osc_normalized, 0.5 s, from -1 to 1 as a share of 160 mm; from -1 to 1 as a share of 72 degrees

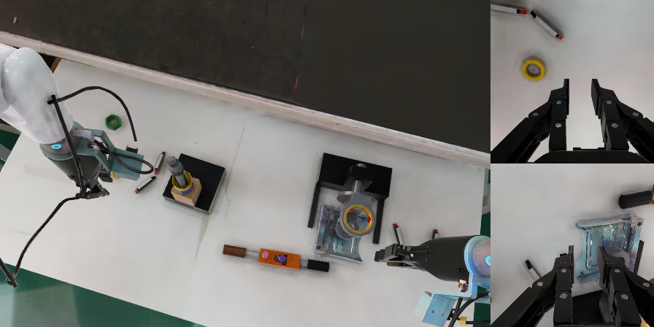R 388 -261 100, 5 32 -95, 5 95 32, 25. L 417 350 125, -2 5 -100, -99 -10 2, 25. Camera 232 5 931, 34 7 -94, 20 -98 0

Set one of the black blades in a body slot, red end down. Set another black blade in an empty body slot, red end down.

[0.183, -0.165, -0.087, -0.098, -0.080, 0.124, 0.49, 0.093, -0.070, -0.156, 0.013, -0.043, 0.283, 0.49]
